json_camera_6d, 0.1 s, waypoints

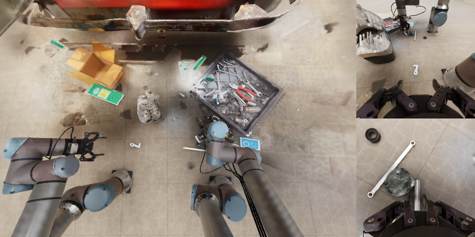R 182 97 792, 3 16 99, -52 -84 15, 38. L -418 158 659, 61 16 78, -7 99 -16, 88. Camera 819, -3 -16 -99
{"right": {"position": [0.182, 0.097, 0.792], "rotation": [-0.856, 0.514, -0.058, -0.517, -0.842, 0.154], "gripper": 0.038}, "left": {"position": [-0.418, 0.158, 0.659], "rotation": [0.792, -0.042, -0.610, -0.068, 0.985, -0.156], "gripper": 0.088}}

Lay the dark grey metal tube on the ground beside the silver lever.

{"right": {"position": [0.181, 0.098, 0.795], "rotation": [-0.854, 0.517, -0.058, -0.520, -0.840, 0.154], "gripper": 0.000}, "left": {"position": [-0.418, 0.158, 0.659], "rotation": [0.789, -0.054, -0.612, -0.053, 0.986, -0.156], "gripper": 0.087}}
